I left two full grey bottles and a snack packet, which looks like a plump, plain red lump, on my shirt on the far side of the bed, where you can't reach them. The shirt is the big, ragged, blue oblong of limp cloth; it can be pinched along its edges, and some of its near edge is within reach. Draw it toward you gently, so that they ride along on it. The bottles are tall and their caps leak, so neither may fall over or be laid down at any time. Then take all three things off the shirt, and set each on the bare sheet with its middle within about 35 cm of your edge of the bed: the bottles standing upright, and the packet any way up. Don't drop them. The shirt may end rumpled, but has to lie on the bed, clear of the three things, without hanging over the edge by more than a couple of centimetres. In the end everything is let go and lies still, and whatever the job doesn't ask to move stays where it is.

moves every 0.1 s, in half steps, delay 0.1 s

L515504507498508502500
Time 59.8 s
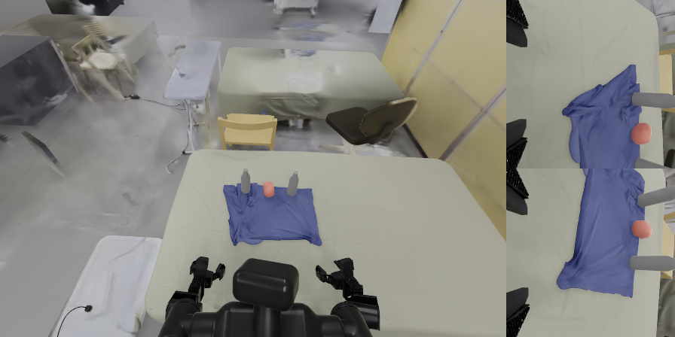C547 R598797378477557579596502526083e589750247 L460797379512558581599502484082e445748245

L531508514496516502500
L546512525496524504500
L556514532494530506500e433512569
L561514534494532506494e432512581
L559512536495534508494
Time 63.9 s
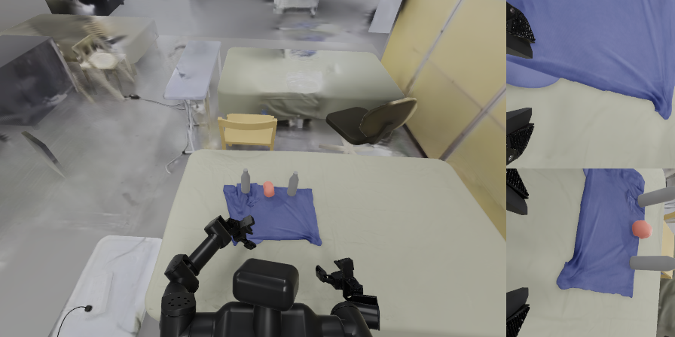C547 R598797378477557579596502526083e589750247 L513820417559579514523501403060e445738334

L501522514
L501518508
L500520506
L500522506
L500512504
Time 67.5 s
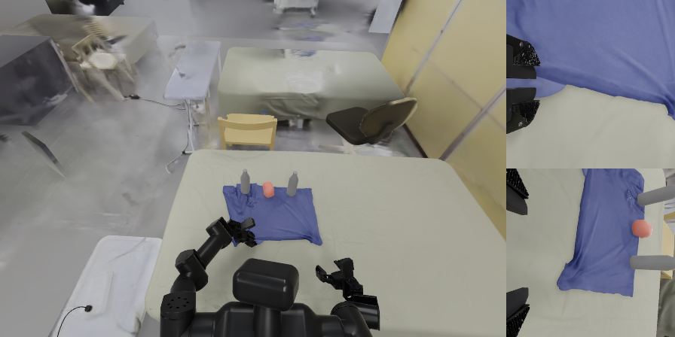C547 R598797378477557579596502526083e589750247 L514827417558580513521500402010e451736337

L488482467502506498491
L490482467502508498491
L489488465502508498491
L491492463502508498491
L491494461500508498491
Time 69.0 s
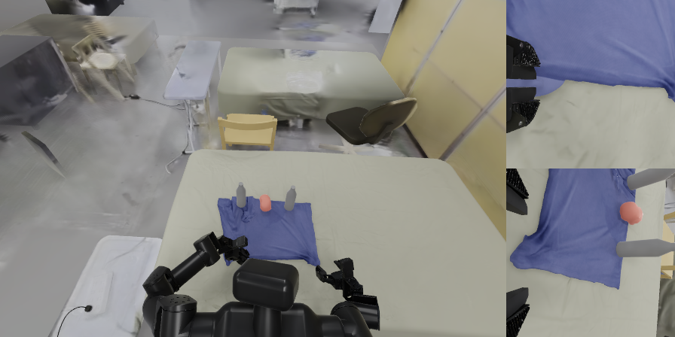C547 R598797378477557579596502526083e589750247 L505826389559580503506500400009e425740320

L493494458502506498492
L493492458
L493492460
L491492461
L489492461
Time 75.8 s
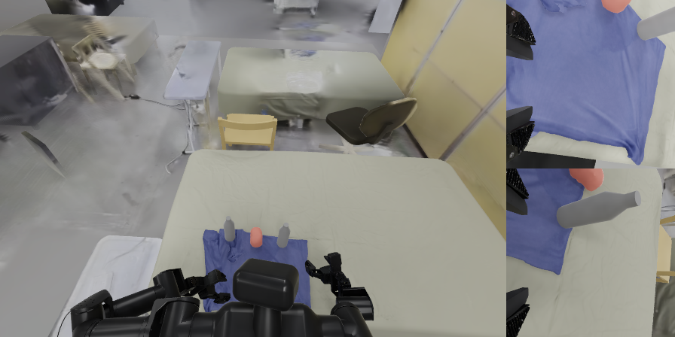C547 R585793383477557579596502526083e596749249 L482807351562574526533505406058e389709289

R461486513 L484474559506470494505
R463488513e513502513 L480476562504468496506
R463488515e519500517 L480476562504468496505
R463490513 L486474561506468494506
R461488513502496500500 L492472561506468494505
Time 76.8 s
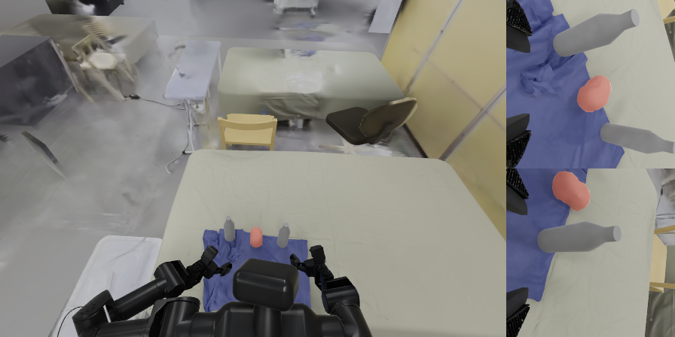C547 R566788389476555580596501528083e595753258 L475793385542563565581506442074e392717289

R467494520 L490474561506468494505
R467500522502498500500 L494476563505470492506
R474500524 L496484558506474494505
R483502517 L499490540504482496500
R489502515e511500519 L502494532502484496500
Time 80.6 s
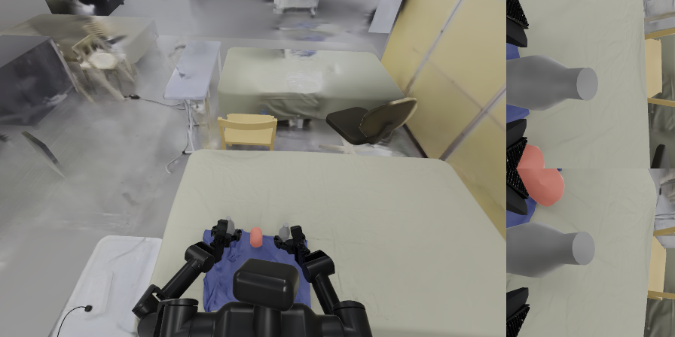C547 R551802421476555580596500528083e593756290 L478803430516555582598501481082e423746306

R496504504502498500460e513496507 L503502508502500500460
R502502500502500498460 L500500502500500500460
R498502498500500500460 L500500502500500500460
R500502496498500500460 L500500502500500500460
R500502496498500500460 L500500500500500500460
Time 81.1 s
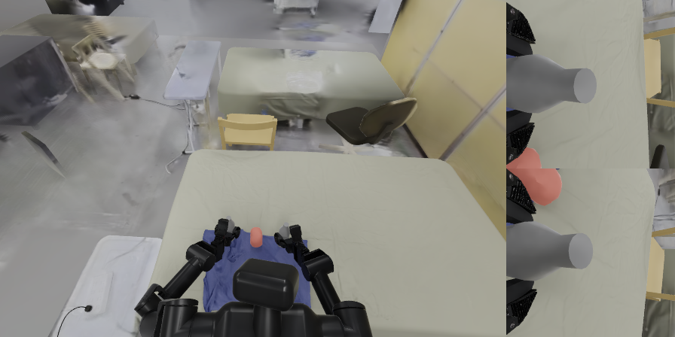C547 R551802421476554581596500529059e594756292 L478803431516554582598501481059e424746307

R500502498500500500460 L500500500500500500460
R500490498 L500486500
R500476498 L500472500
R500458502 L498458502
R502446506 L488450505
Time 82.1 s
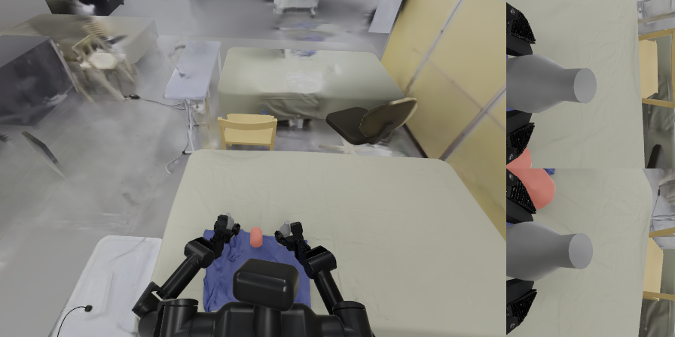C547 R551796421476554580596500529059e596755293 L478795431516554582598501481059e422745307

R500494504
R500494504
R500498502
hold
hold
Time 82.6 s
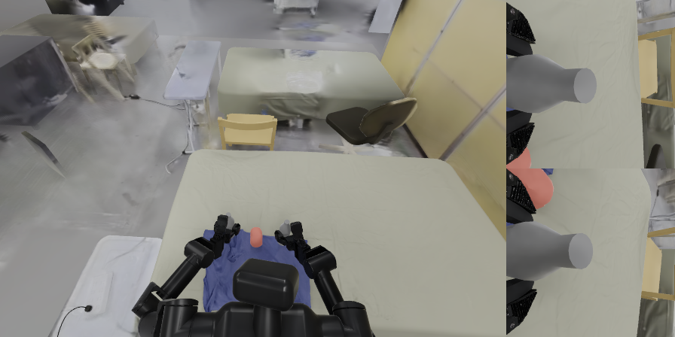C547 R551795421476554581596500529059e597755293 L478795431516554583598501481059e422745307

hold
R512500493 L485500493500496500490
R525500486500502500490 L469500486500492500490
R542500477500504500490 L446502478500486500490
R548498475500506500490 L430502473500484502490
R554500472 L428502469500484502490
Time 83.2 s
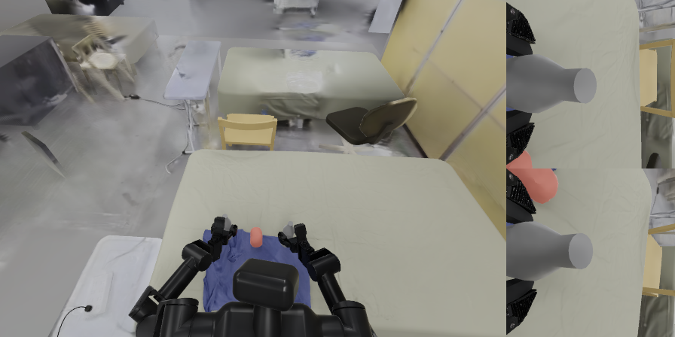C547 R556795418477554581596500527059e599754289 L473795428511554583599500487059e420745303

R554498472500504500490 L428502471500482502490
R556500470500506500490 L428502471500482502490
R554498470 L430502469500482502490
R554500470500504500490 L428502469498482502490
R556500472500506500490 L430502469498484502490
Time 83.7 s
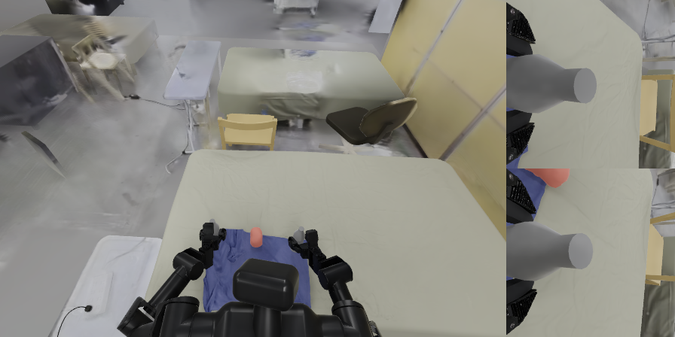C547 R570795411480554582597500524059e606752279 L457795420498554584600500502059e415744293

R554500470 L428498471500484502490e487496459
R556500470500504500490 L430500471500484502490e491496459
R558498472500506500490 L430502469500482502490
R554498470 L436500468500482500490
R556498470500506500490 L432500469500482502490
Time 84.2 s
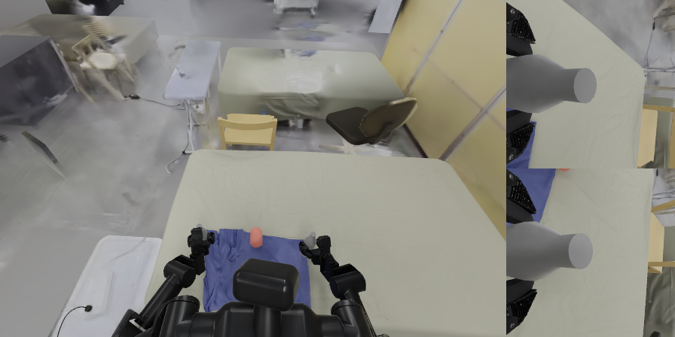C547 R584795403483554582598501520059e611748269 L439795412485555582598500518059e412742283

R556500470500506498490 L430498471500484502490
R554500470500504498490 L432500471500484502490
R556500470500504500490 L430498471500482502490
R554508472500506500490 L432504469498482502490
R548516475 L436508472498484502490
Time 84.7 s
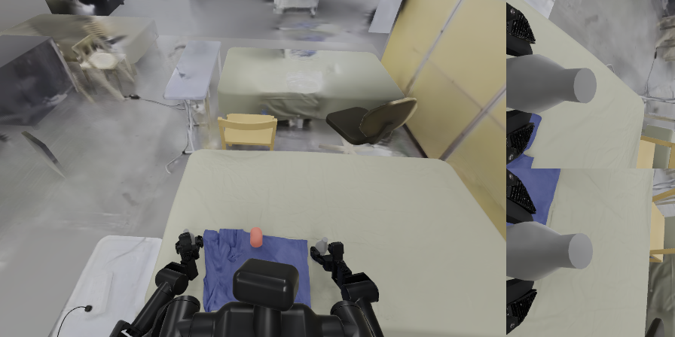C547 R596795397487554583599500516059e614745262 L425795406474554580595500532059e410740277

R533516482 L457506483500490502490e503500482
R523520486e491502489 L469516488500494502490e507504485
R517524491e487504491 L477526490
R515528491 L479530487
R514522493 L483522491
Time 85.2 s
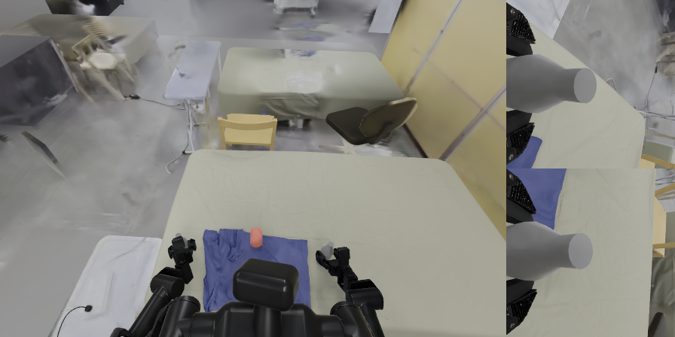C547 R603800394488554583599500515059e613744258 L416799402469554578593500537059e410740273

R506516494 L488516495
R504514494 L492514497
R502516496 L494516496
R502516496 L496518496
R502516496 L496518496
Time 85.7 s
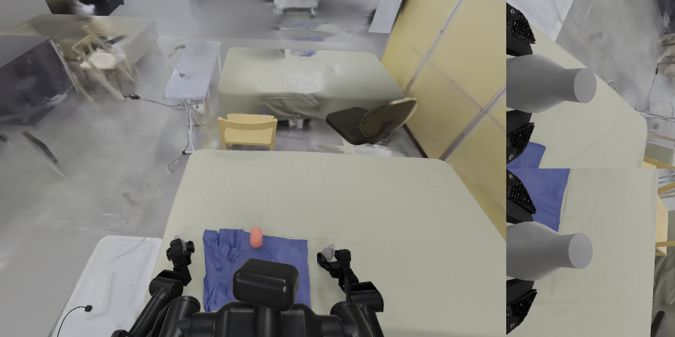C547 R605803393488554583599500514059e613744258 L414802401468554578593500537059e411740272

R502514498 L496518496
R502510498 L498512498
R500504498 L498506500
R500504498
hold
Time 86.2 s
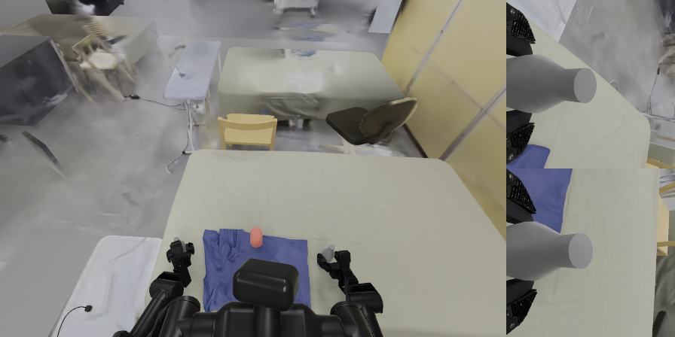C547 R605804393488554583599500514059e613744258 L413805401468554578593501538059e411741272

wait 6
R500502498498502500524 L500500500500498500524
R500502498500502500524 L500500500500498500524
R500502498500500500521 L500500500500500500522
R500496500500500500512 L500500498500500500512
R500496502
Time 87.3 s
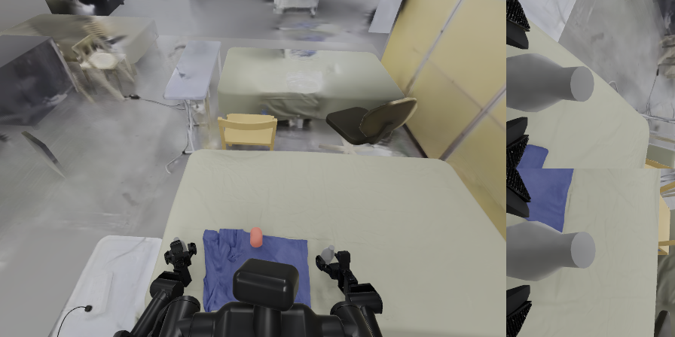C547 R605805392488555583599500514082e612744258 L413805401468554578592500538083e412741272

R500496502
R502496502
hold
hold
R501490488 L507488485
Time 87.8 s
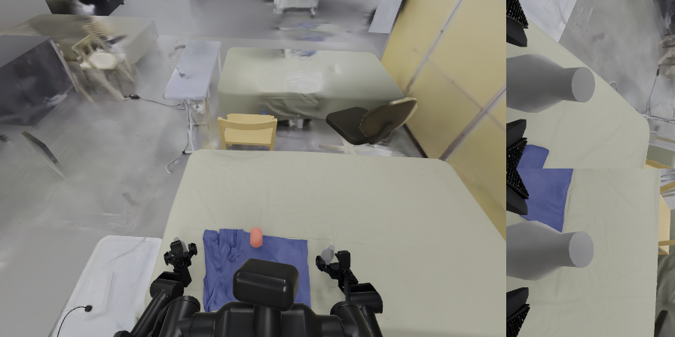C547 R605805392488554583599500514082e612744257 L413805401468554578592500538083e411741271

R504482474 L514478469
R507476457 L519470455
R508472449 L516464449
R508468447 L522462448
R508468447 L526464448
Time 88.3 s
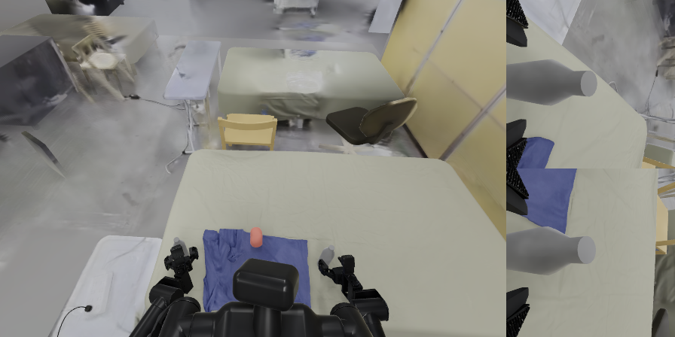C547 R606798383488554583599500514082e613739248 L418797390467554577592500539083e409737264

R506468447 L544476469496504500500
R506468445 L559488488492508501500
R507472455 L571496509490510499500
R505478464 L570498521492510499500e518532535
R503488480 L570498527492508499500e527536538
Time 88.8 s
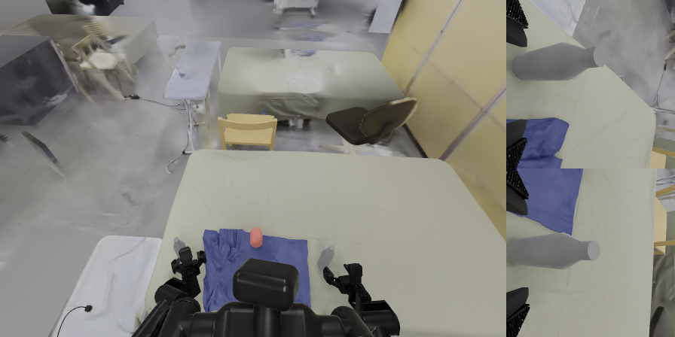C547 R608791372488554583599500514082e613732238 L430794386471559575594502535083e409737264

R499496492 L572502523492506497500
L574500525494508494500
L572504523492508497500
L570504523490508497500
L574502523492508497500
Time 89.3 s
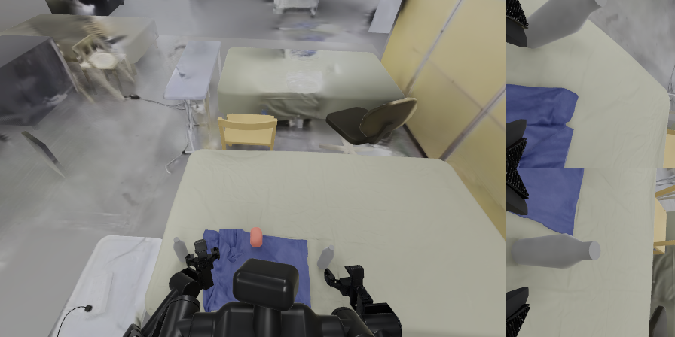C547 R608790371488554583599500514082e612731236 L447795391476565572596503529083e416745274

L572502525492508497500
L574506523492508497500
L570504525492508497500
L574504521490508497500
L572502523492508497500e557524546
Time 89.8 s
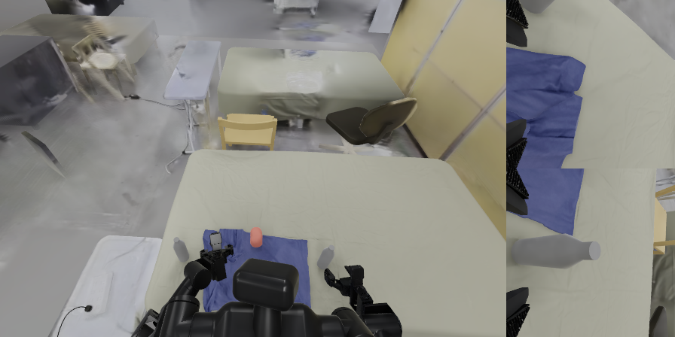C547 R608790371488554583599500514082e612731236 L464797396482571568597504522083e425751286

L574502523492508497500e561522544
L572504521490506497500
L572502523492508497500
L574502523492508497500
L572504521490508497500
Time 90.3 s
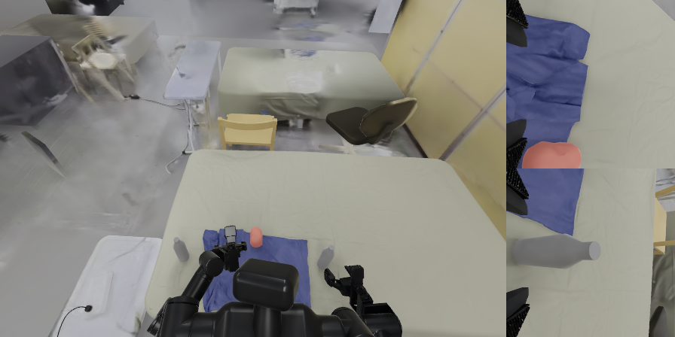C547 R608790371488554583599500514082e612731236 L482798402488578562599503515083e440755298

L574502523492508497500
L572502523492508499500
L574504521490508499500
L574502521490508497500
L574502521492508497500e530480556
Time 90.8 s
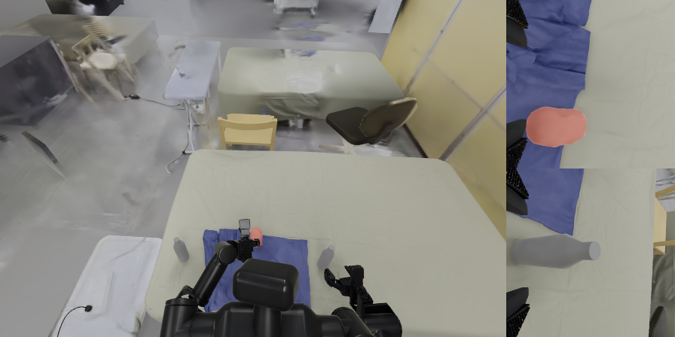C547 R608790371488554583599500514082e612731236 L500800407493583556600503509083e451754310

L568502519492508497500e520478555
L541500515496506500500
L531506516496504500500
L533514514494506498500
L533514516494506498500e501478538
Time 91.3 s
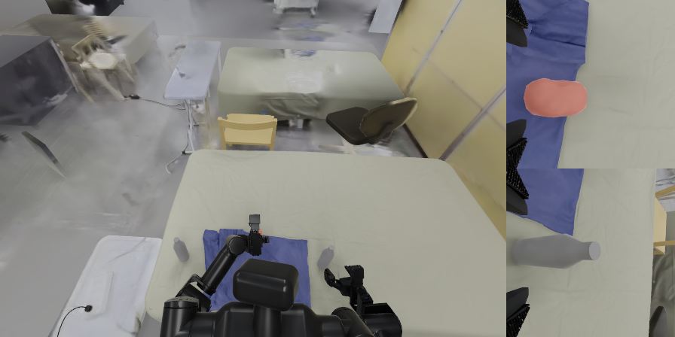C547 R608790371488554583599500514082e612731236 L510801410496586552600502505083e456751319

L527510514496504498500e493476539
L507506512
L493512509498502502500
L495516508
L493516509496502502500e483484521
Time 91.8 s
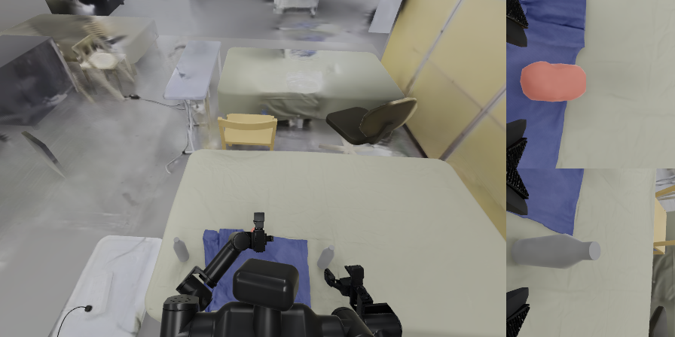C547 R608790371488554583599500514082e612731236 L515804412499587549600500501083e456747325

L495514508e482482523
L491514513498502502500
L493516511
L492510507
L494504502e490494507
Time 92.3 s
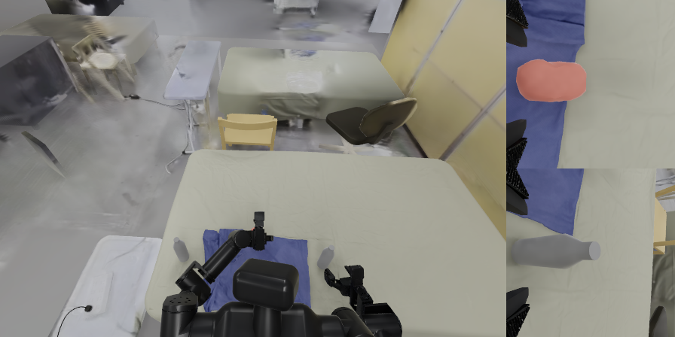C547 R608790371488554583599500514082e612731236 L516807414500588547600500500083e455744328

L496502502e490494507
L490502503
L488504503
L490504503
L492502501
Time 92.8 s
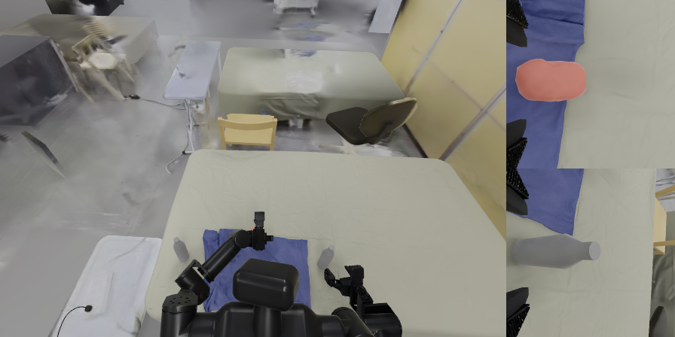C547 R608790371488554583599500514082e612731236 L516807414500588547600500500083e454744329

L496500500
hold
hold
hold
L501512508
L501524516
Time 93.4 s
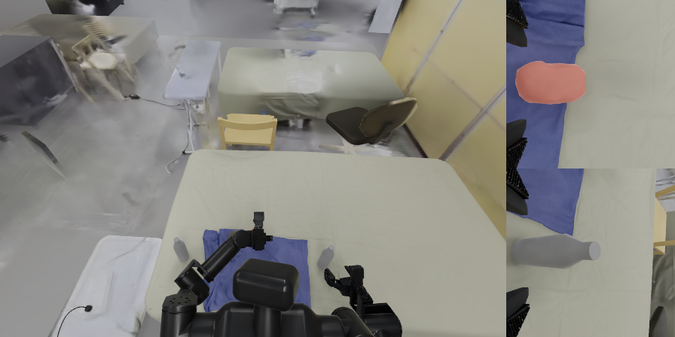C547 R608790371488554583599500514082e612731236 L515807414500588547600500500083e454743329

L501534520
L509534519
L515532517e511484519
L513530515e510482521
L507530516
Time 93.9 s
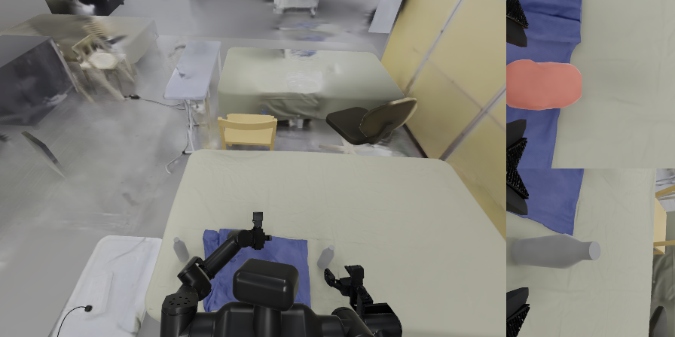C547 R608790371488554583599500514082e612731236 L515816419499588547600500501083e456741332

L503534516
L511532515
L515528515
L513524513
L513522509
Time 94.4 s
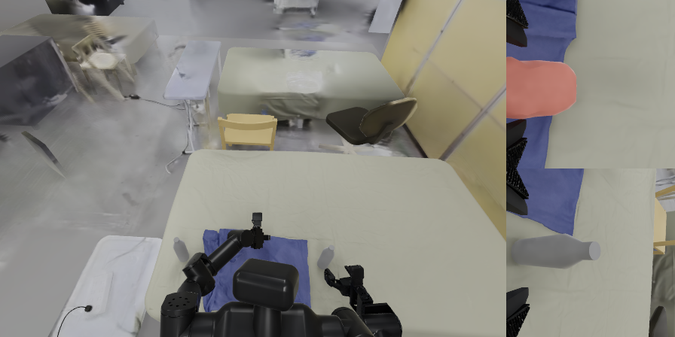C547 R608790371488554583599500514082e612731236 L513825424499588547600501501083e460738336

L514510505500502498493
L514502499500502498493e505492508
L514498499500502498486
L504500500500500500486
L496500500500498502486
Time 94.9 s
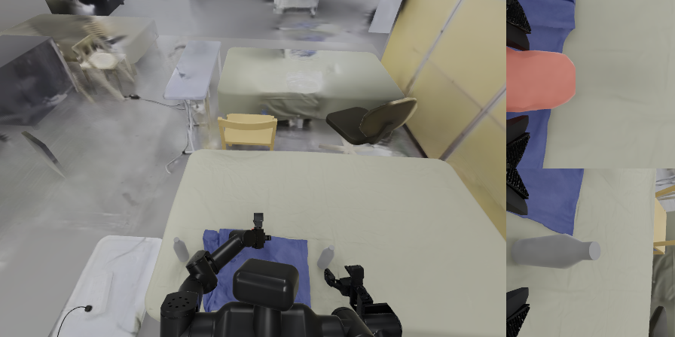C547 R608790371488554583599500514082e612731236 L516826425500588547600500500071e462737337

L498502498500500500486
L500502498500500500486
L502502498500500500486
L500502498500500500493
L500502498500500500493
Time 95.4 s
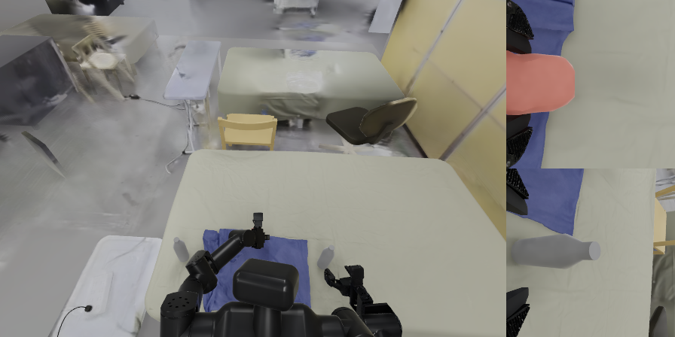C547 R608790371488554583599500514082e612731236 L515826425500588548600500500067e462737337

L500486498500500500493
L500472498
L500454502
L500446506
L500464506
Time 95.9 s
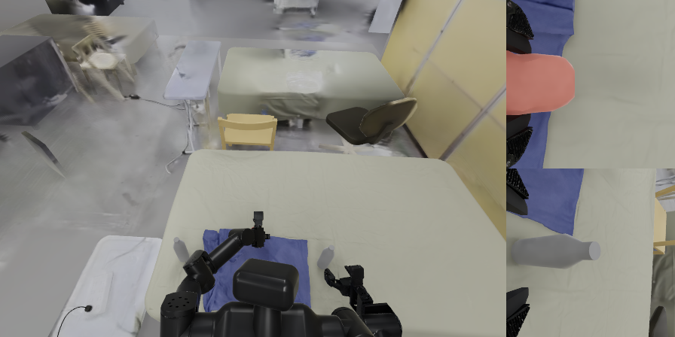C547 R608790371488554583599500514082e612731236 L515819424500588547600501500067e459737337

L501484508e493490509
L498494506e497490508
L497494508
L494494506
L496496504
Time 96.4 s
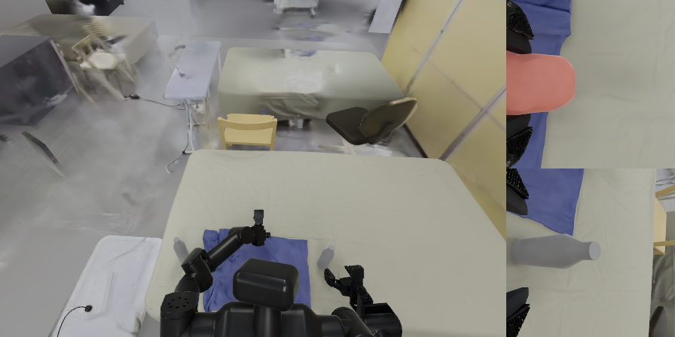C547 R608790371488554583599500514082e612731236 L516818424500588547600500500067e458736338

L498496504
L500496502
L500496502
hold
hold
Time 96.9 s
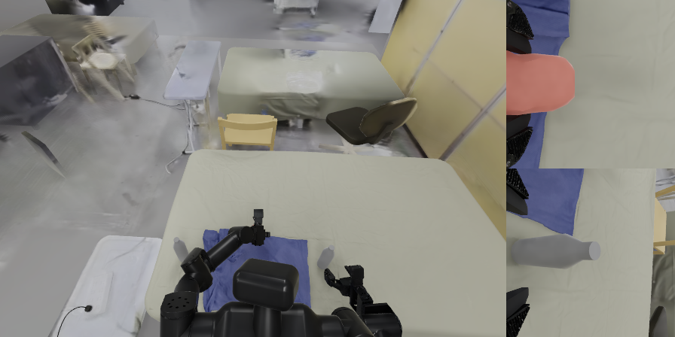C547 R608790371488554583599500514082e612731236 L515817425500588547600500500067e455736337

hold
L483500487
L466500476
L449506463
L445506456
L442506452
L442506452
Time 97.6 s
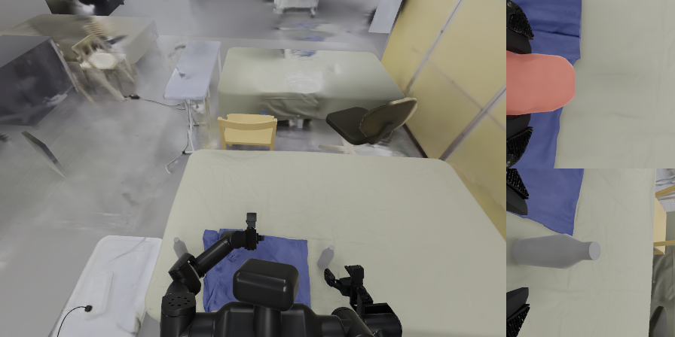C547 R608790371488554583599500514082e612731236 L504817417500588548600500500067e444739331

L443504454
L443504454
L441504456
L441504454
L443502454
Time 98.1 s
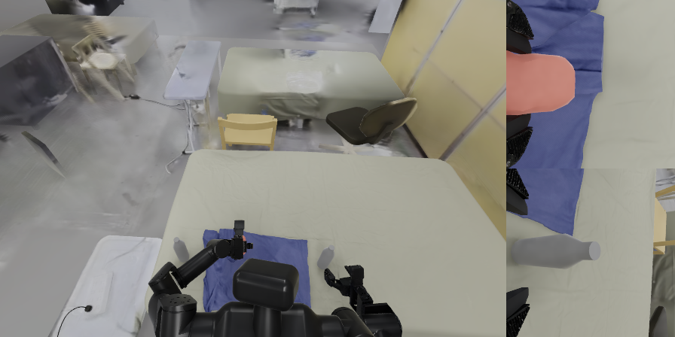C547 R608790371488554583599500514082e612731236 L491817407500588548600500500067e429740322

L443502454
L443504456498498500490
L443504456
L445502456
L443502454
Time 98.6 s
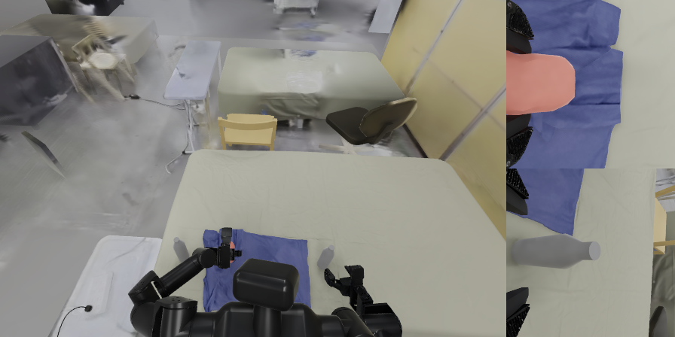C547 R608790371488554583599500514082e612731236 L475817395499588547600501501067e414737311

L441504454e454482449
L443504454e456480449
L443504454
L441502454
L439502454
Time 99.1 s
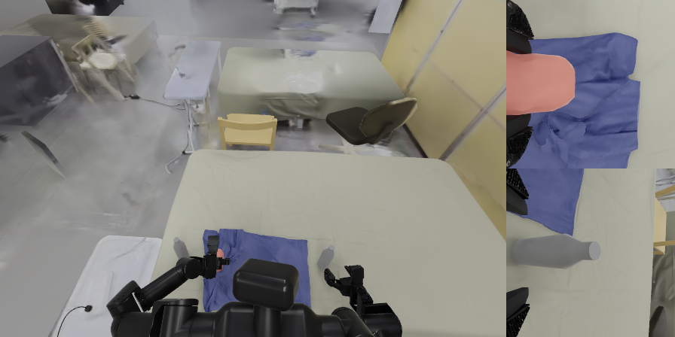C547 R608790371488554583599500514082e612731236 L462817386499588547600500501066e404731301

L441502454
L441502456
L441504456
L439504454
L440504452
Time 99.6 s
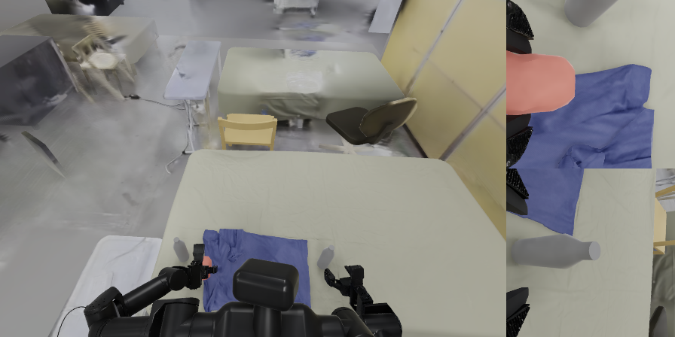C547 R608790371488554583599500514082e612731236 L447817375500588547600500501066e393718293

L440502452
L440502452
L441502454498498500490
L442506452
L442508450
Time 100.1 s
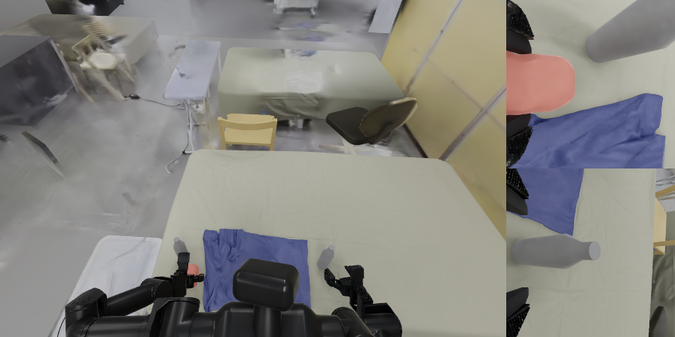C547 R608790371488554583599500514082e612731236 L431817364499588548600499503066e387702289

L444512450
L464510466
L474520476
L479526481
L477530480
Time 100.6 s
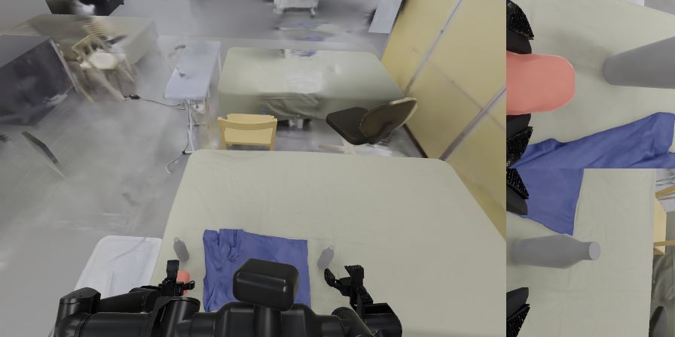C547 R608790371488554583599500514082e612731236 L422819358499588547600500502066e385694289

L487528483
L497518490
L503518492
L504518496
L506520494
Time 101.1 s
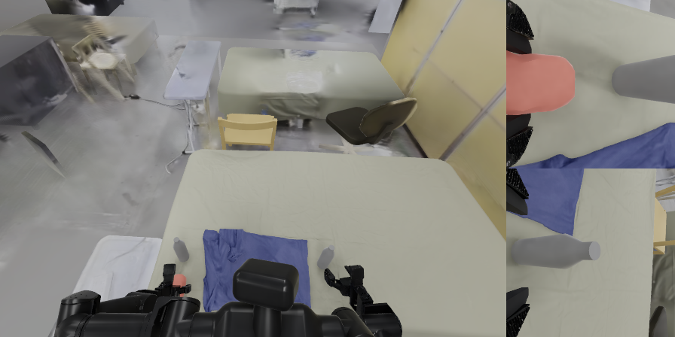C547 R608790371488554583599500514082e612731236 L418823355498588547600501502066e385695288

L506520494
L506522494
L503522492
L506516494
L508510493
